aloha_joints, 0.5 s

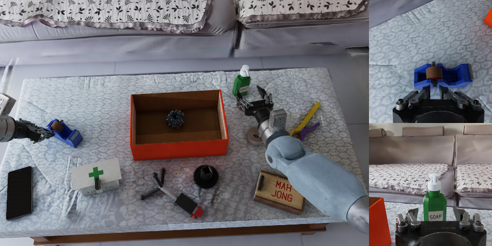R joints -6 53 -52 57 75 15 13, 788 -246 75, 95 17 -26, 18 -98 -1, 70. L joints -17 -39 66 -53 -62 30 35, 662 396 50, 41 -28 -87, -56 -83 0, 19. Camera 116 -3 967, 52 -2 -85, -5 -100 0
[-0.292, -0.674, 1.158, -0.919, -1.074, 0.516, 0.606, 0.18, -0.103, 0.933, -0.913, 0.999, 1.311, 0.268, 0.226, 0.68]

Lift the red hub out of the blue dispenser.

[-0.285, -0.674, 1.141, -0.945, -1.106, 0.553, 0.544, 0.15, -0.103, 0.933, -0.913, 0.999, 1.311, 0.268, 0.226, 0.69]
